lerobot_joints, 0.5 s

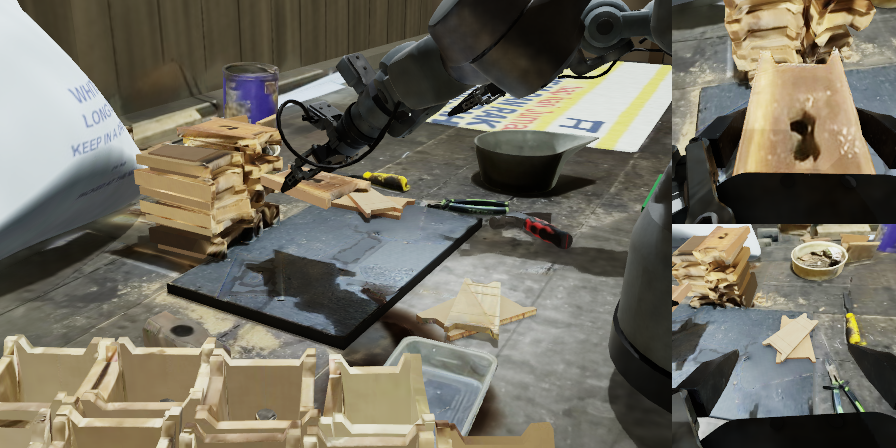R joints -91 68 23 116 19 -27 7, 425 -212 248, 82 11 -56, 14 -99 1, 101. L joints 34 -58 36 -85 -69 16 -41, 571 97 165, 72 -10 -69, -14 -99 0, 92. Camera -52 1023 551, 47 -79 -38, -86 -51 0
{"right_j1.pos": -91.0, "right_j2.pos": 68.3, "right_j3.pos": 22.9, "right_j4.pos": 116.0, "right_j5.pos": 19.4, "right_j6.pos": -26.7, "right_j7.pos": 7.3, "right_grip.pos": 100, "left_j1.pos": 33.9, "left_j2.pos": -58.1, "left_j3.pos": 35.7, "left_j4.pos": -85.4, "left_j5.pos": -69.0, "left_j6.pos": 16.4, "left_j7.pos": -41.4, "left_grip.pos": 90}

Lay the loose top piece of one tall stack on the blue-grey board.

{"right_j1.pos": -91.0, "right_j2.pos": 68.3, "right_j3.pos": 22.9, "right_j4.pos": 116.0, "right_j5.pos": 19.4, "right_j6.pos": -26.7, "right_j7.pos": 7.3, "right_grip.pos": 100, "left_j1.pos": 39.2, "left_j2.pos": -63.6, "left_j3.pos": 38.5, "left_j4.pos": -68.1, "left_j5.pos": -59.6, "left_j6.pos": 6.7, "left_j7.pos": -28.5, "left_grip.pos": 86}
